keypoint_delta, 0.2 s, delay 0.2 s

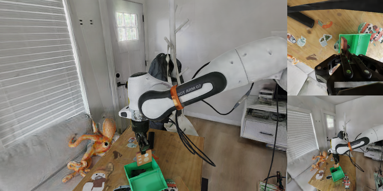R -33 477 562, 1 100 0, 37 0 -93, 11. Camera 597, -2 36 93, 100 6 0

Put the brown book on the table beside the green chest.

R520464488490494529481501550
